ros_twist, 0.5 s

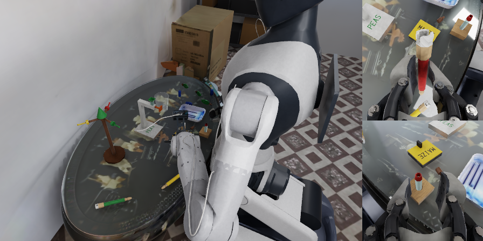R 230 -187 105, 68 66 -30, 71 -71 4, 39. L 288 45 172, 41 -70 -58, -86 -50 0, 16. Camera -47 700 958, 34 -64 -69, -89 -47 0

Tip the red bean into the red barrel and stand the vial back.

right_twist: {linear: {x: -0.009, y: 0.003, z: -0.039}, angular: {x: 0.13, y: -0.06, z: -0.01}}
right_gripper: {position: 0.040}
left_twist: {linear: {x: 0.000, y: 0.000, z: 0.000}, angular: {x: 0.00, y: 0.00, z: 0.00}}
left_gripper: {position: 0.000}
